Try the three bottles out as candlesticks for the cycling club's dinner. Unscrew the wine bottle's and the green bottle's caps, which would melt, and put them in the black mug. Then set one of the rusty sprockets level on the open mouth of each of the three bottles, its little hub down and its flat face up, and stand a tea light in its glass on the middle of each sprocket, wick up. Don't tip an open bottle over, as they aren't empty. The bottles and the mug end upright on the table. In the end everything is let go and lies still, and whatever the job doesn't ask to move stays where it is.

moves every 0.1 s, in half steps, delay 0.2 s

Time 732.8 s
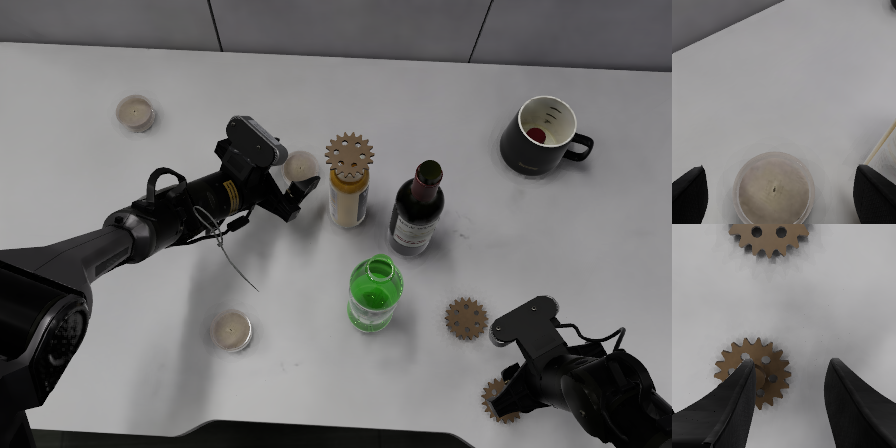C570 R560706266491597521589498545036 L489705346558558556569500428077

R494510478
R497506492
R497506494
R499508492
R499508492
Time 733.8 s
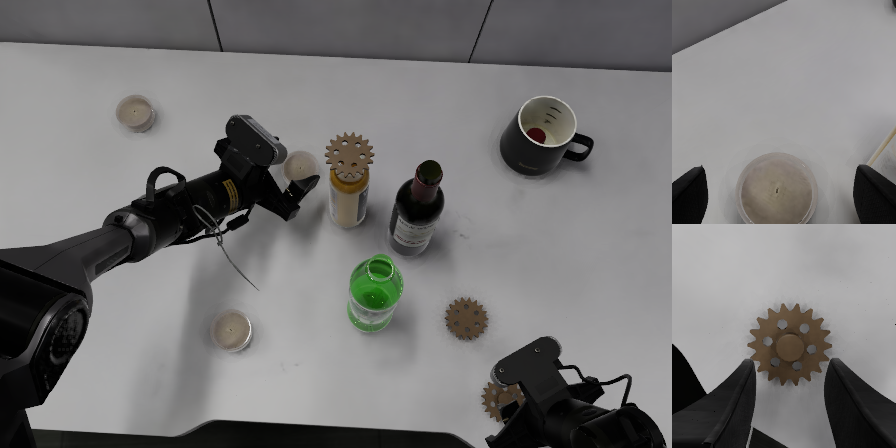C570 R559708262488597522589501545036 L489705346558558557569500428077

R495528510500500498506 L511526515
R493542515 L514542519
R493548517 L512552519
R497544512 L509546511
R499534508 L506538503
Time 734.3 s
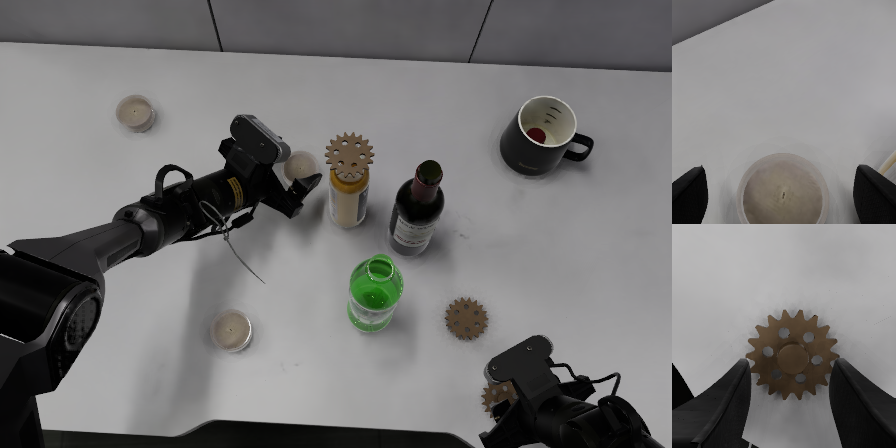C570 R558715264488597521590501544041 L490713349558559556570499429077

R498518504 L506518501
R500508502 L506504501
L506498499
L506496499
L506498497
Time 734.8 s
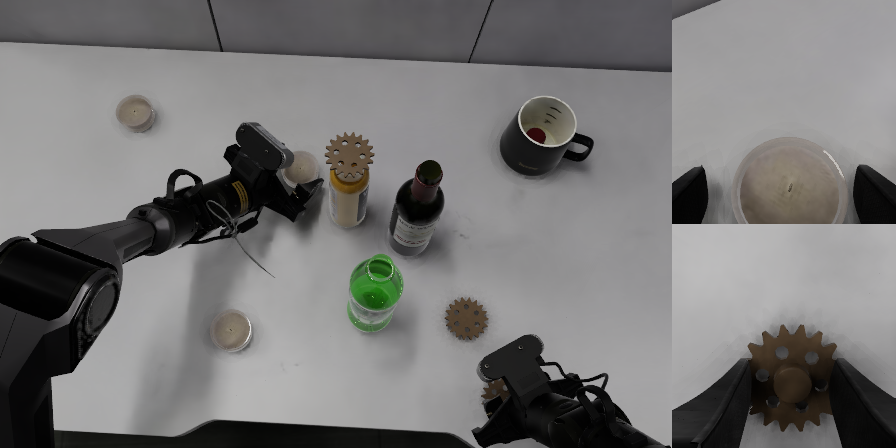C570 R558718265488597522590501544041 L490716350558559557570499429077

L506498497
L506498497
L504498498
hold
hold
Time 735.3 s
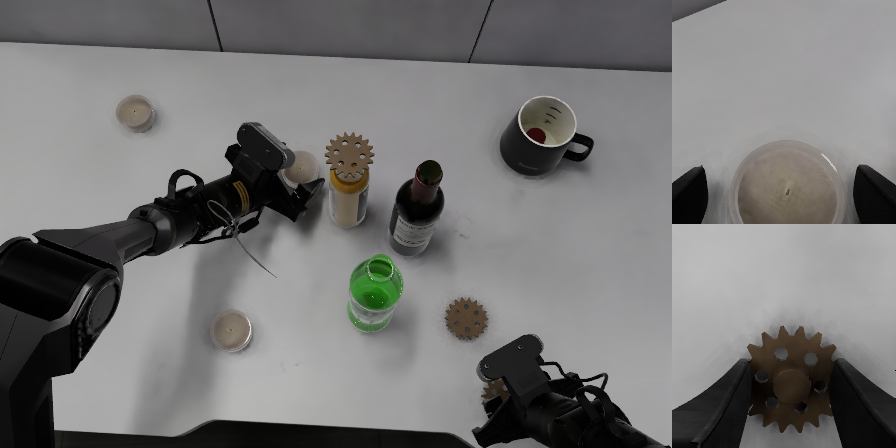C570 R558718265488597523589500545041 L491716350558559557570500429077

hold
R502502498498500500460 L500500500500500500460
R502502498498500500460 L500500500500500500460
R502502496498500500473 L500500500500500500460
R501502494496502500481 L500500500500500500460
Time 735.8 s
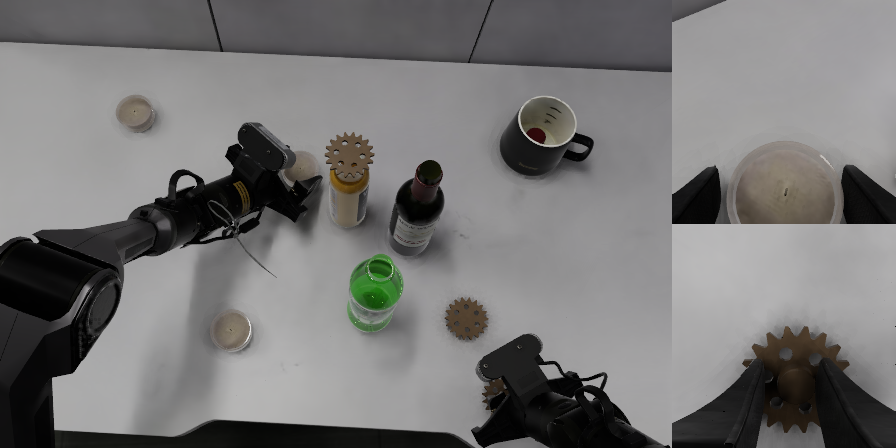C570 R557718266488596523589500546019 L491716350558558557570500428056

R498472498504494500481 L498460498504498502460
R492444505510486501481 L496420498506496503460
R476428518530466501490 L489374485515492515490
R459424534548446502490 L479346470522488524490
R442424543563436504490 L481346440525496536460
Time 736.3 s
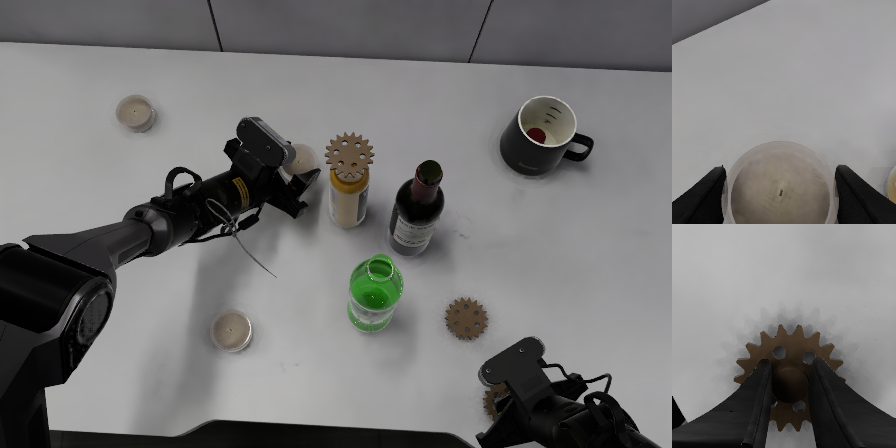C570 R556712264486595527584497555019 L491702349555556562571507430045

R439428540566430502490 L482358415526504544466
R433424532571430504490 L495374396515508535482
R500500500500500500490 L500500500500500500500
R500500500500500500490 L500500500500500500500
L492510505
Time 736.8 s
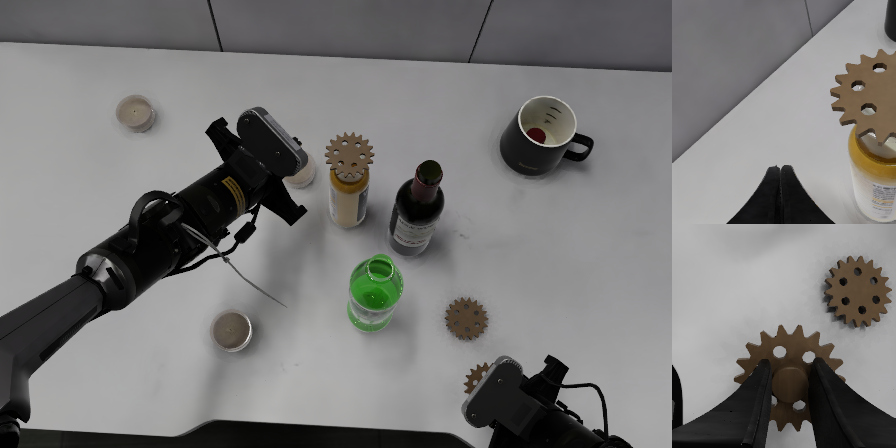C570 R549704268473585546559477577019 L492675338548554569566530431000

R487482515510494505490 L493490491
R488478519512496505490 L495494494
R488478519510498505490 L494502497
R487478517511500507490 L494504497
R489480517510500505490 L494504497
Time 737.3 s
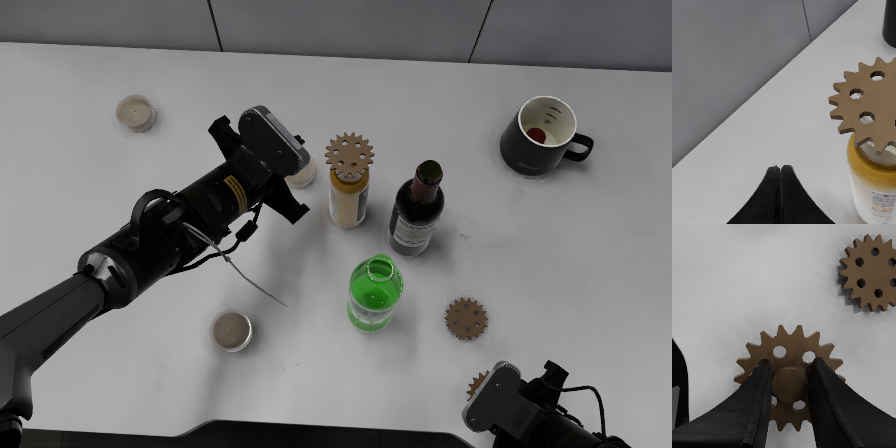C570 R551707265476588541561481577019 L491677339548554569566530431000

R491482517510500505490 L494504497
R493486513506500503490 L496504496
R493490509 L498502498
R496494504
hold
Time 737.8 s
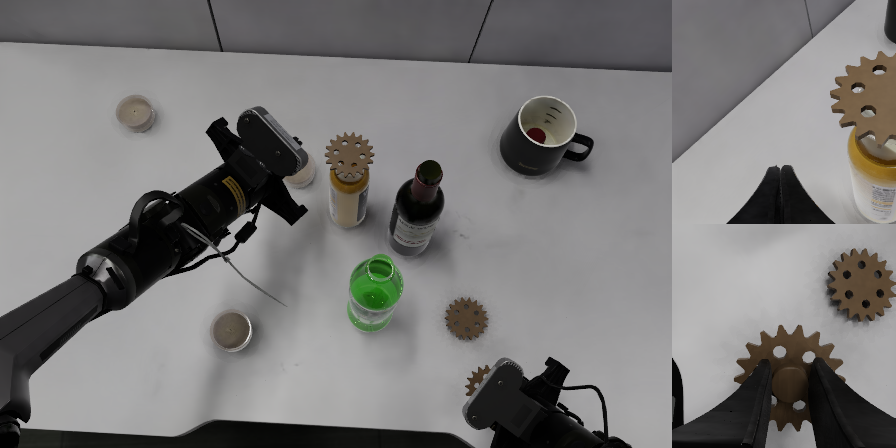C570 R550705267474586544562479576019 L490678339547555569566530431000

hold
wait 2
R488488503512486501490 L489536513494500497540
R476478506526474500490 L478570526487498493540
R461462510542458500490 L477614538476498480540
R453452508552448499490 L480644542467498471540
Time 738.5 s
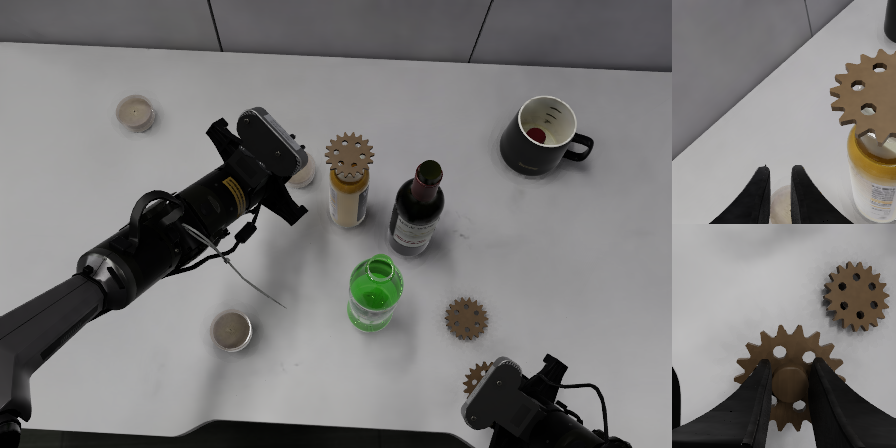C570 R548703269471583548557475578019 L490681340547556568566528431030

R444442503560440497490 L489626533469500469534
R440436499564438498490 L496594526475500472518
R437430494566440498490 L502544520488500481505
R433424490568442500490 L505512514497502488500
R432418484570442502490 L509512515
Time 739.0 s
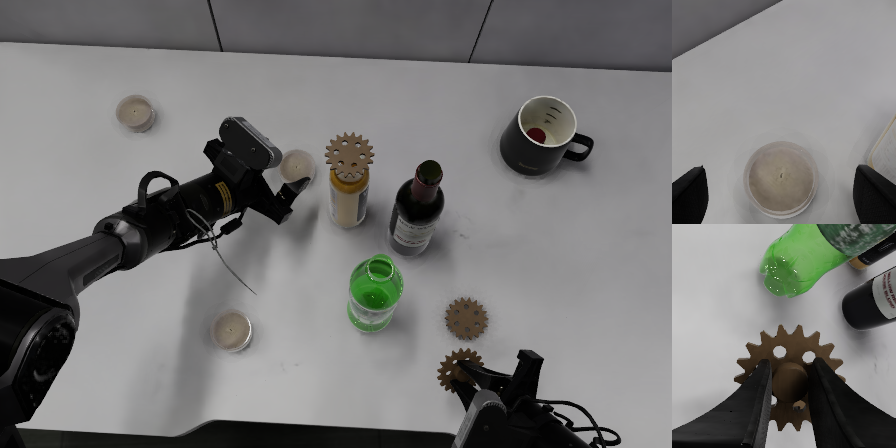C570 R537691270449560562526442577019 L486705345555561558571503429077

R432412480571444504490 L516524521
R431408470571446506490 L518544522
R433404466571448508490 L516554523
R441406465569454510490 L514548517
R442408463565456510490 L511538511
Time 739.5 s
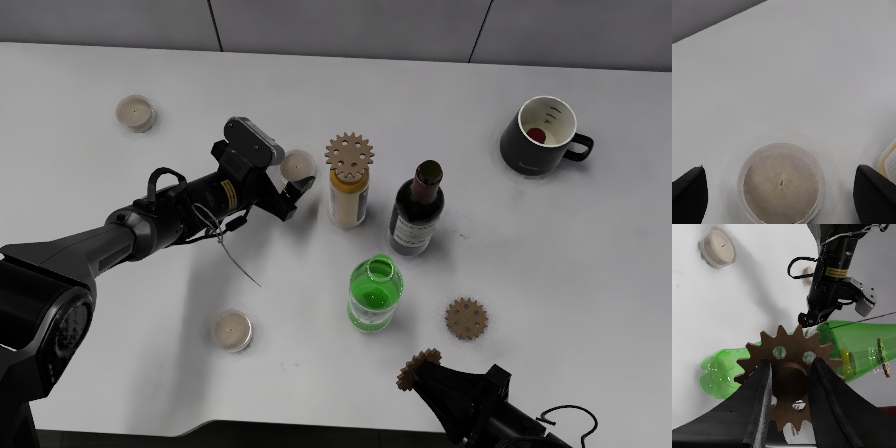C570 R522672267424527559503411545019 L488711348556560557571501429078

R455424470551468509490 L509518507
R468444479539476509490 L507506507
R483472487521486506490 L507500505
R489488493508492503490 L507498505
L507500505
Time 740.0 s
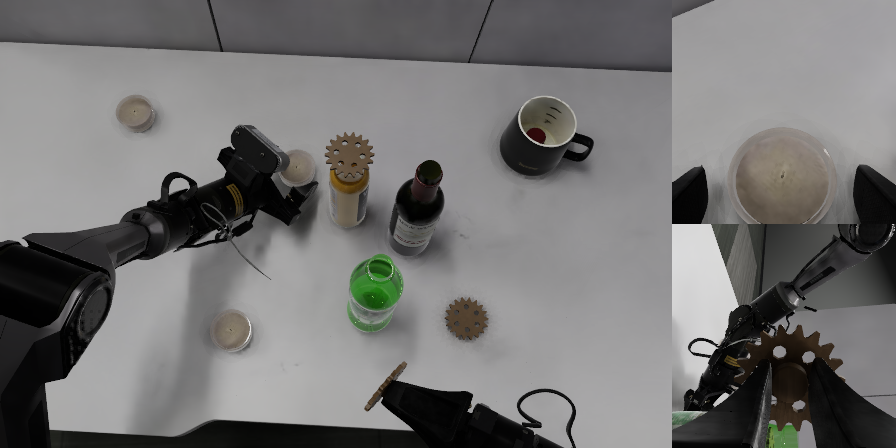C570 R513657261410502544503401510019 L488716348556560557571501429078

L507500505
R500504504 L505500506
R500504502
hold
hold
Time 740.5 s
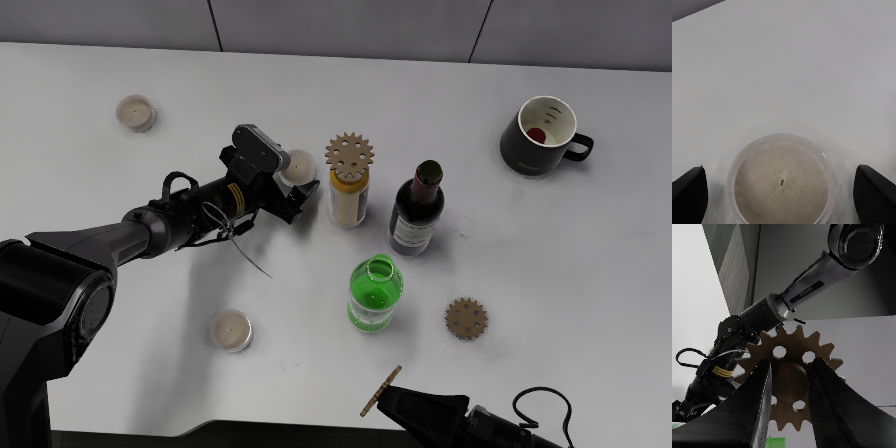C570 R513657261410502544502400509020 L489716349557559557570501429078

hold
L502502504
L507504507498498498500
L507504505
L504504502
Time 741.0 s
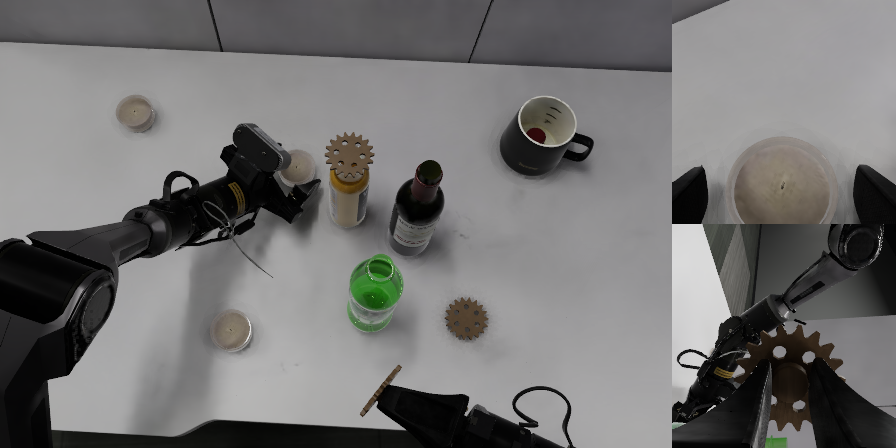C570 R513657261410502544503401510020 L490716350557558558570501429078

L500504500
hold
hold
L498504498
L498504498
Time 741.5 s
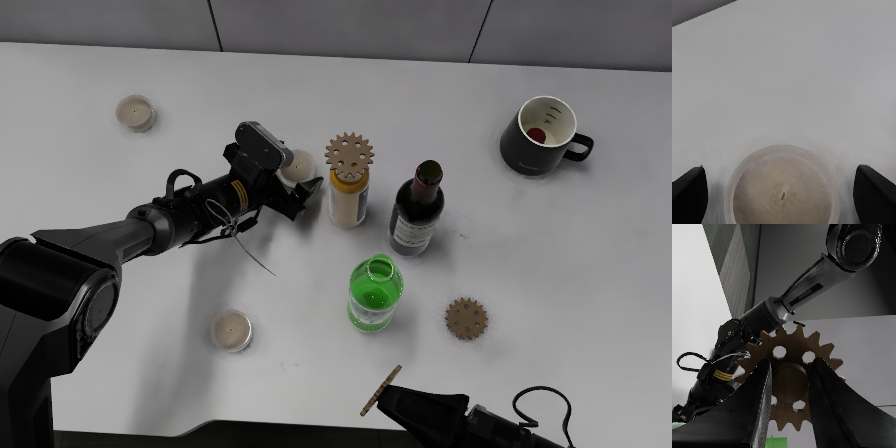C570 R513657261410502544503401510020 L490716350558558558571500429078

L498504498
hold
hold
hold
hold
L500502498500500500460
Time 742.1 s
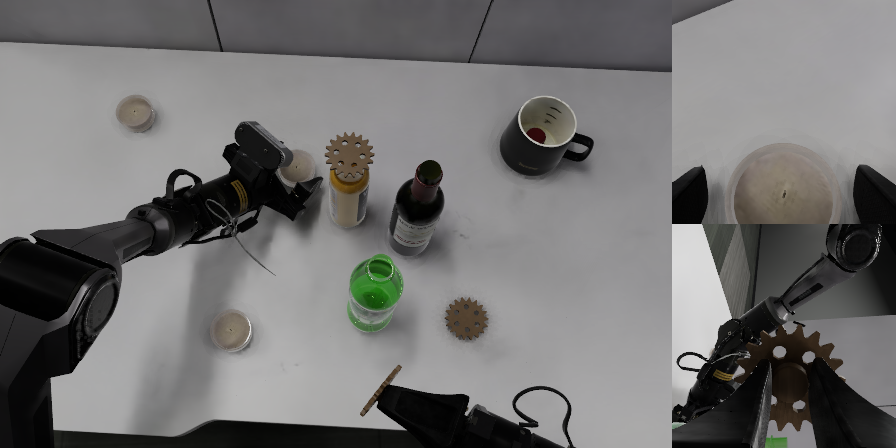C570 R513657261410502544503401510020 L490716350557559557571500429078

L502502498500500500460
L502502498500500500460
L502502498502500500460
L500468496504500504460
L499432494507502505460
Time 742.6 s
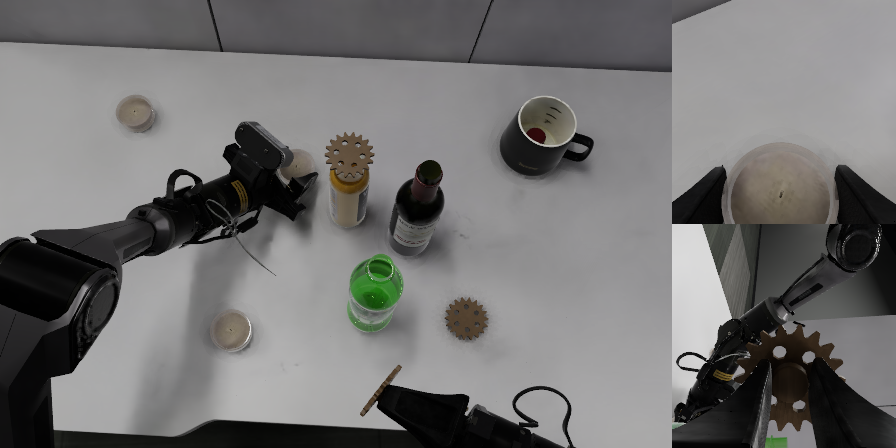C570 R513657261410502544503401510020 L490716350557558558571500430056

L496388474516502519490
L492354461527504532490
L490348437527502536490
L487352425525500534490
L494360416511494515490
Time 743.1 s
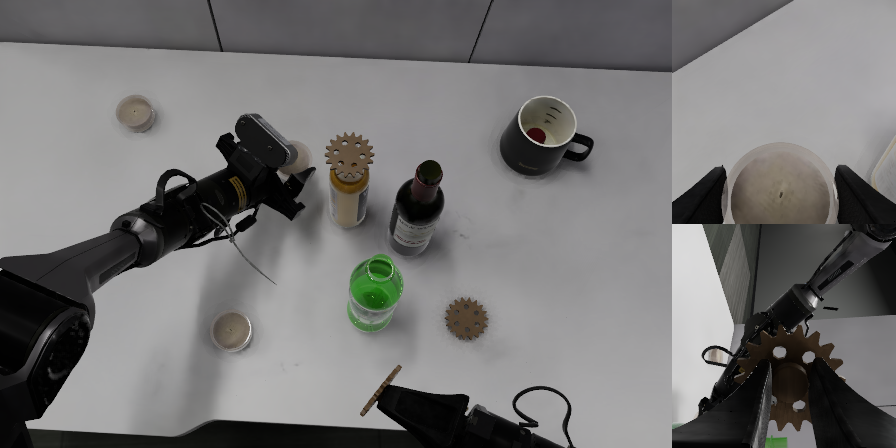C570 R513657261410502544503401510020 L489693343548560564568521430056

L504364411500490500490
L527376417486486477490
L543388424479486464490
L545412444478490462490
L543426460481492466490
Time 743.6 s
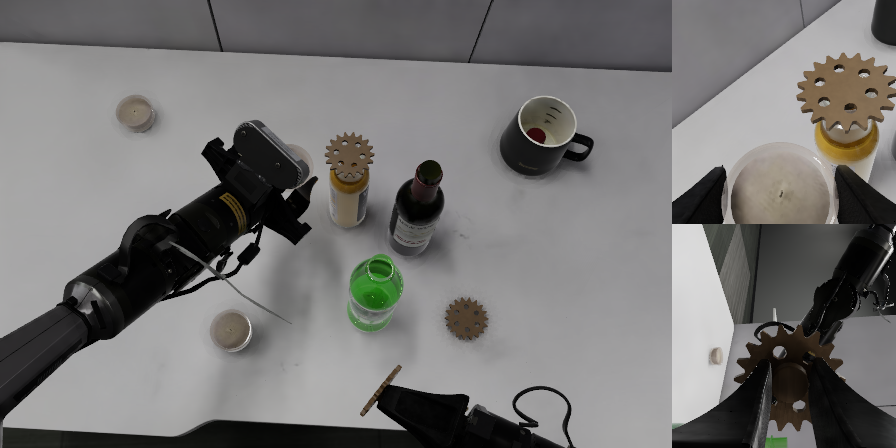C570 R513657261410502544503401510020 L492671327545561565573517434056

L526450480490496479490
L513466491497498488490
L504476500503500494490
L502476502504500496490
L502476504506500495490
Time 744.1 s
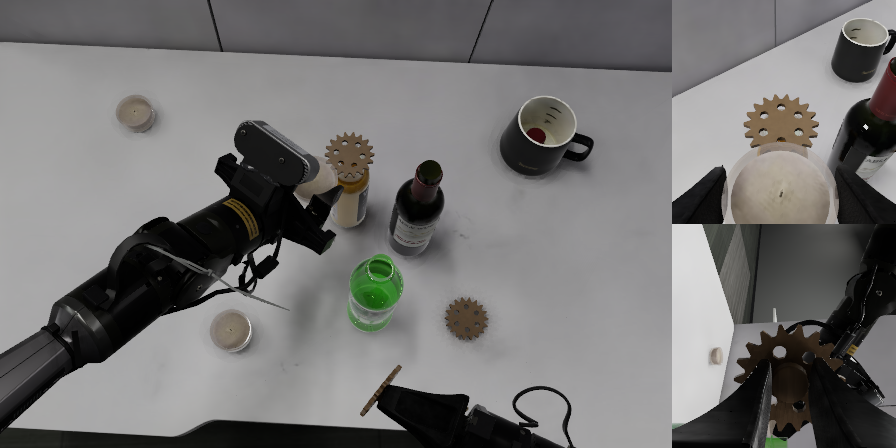C570 R513657261410502544503401510020 L498665322551561561577500436056

L500476504506500495490
L500478504
L500484504
L500490504
L500496502
